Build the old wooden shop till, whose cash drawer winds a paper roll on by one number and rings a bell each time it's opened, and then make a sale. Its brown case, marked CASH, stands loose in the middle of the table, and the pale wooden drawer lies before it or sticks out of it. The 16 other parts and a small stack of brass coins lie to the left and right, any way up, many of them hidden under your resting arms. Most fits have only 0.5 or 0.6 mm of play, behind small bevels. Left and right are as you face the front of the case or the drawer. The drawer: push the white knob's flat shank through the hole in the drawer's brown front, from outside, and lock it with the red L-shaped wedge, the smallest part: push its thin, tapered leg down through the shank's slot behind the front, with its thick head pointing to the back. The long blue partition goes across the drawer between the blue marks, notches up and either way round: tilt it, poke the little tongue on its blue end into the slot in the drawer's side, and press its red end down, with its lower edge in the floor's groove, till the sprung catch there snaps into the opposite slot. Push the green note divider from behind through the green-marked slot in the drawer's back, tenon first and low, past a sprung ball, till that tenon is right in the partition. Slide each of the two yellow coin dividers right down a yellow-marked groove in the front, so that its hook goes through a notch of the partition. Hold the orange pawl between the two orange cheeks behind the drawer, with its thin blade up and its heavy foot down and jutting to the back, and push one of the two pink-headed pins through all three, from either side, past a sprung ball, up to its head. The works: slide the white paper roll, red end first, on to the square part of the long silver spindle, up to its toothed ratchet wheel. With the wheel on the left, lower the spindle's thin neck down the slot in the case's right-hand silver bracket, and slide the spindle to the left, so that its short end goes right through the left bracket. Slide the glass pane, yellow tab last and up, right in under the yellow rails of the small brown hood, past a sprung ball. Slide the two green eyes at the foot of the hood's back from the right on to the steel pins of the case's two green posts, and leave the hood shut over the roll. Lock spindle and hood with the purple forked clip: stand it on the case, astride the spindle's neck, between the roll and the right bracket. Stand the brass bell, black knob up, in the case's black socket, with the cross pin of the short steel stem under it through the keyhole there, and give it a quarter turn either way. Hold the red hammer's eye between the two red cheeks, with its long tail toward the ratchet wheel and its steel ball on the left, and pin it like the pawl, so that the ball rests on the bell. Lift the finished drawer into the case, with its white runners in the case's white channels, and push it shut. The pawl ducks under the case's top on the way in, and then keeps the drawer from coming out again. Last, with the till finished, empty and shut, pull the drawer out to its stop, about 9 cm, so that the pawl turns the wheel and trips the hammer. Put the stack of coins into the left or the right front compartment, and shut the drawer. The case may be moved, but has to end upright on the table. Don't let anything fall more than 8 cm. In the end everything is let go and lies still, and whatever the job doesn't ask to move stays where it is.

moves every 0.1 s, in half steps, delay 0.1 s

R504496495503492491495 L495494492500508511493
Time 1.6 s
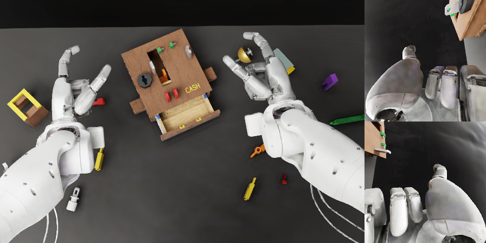C576 R530711339414503551456445429095e600664240 L452721334568508573432546557097e409664226

R510494491507486481495 L489488483500516519493
R512492491506488483500 L484486486500514517500
R510492491506486483496 L486486486500514519495
R510492489507484479495 L485486482501516522495
R510492491506486483500 L486486486502514518500e478480486
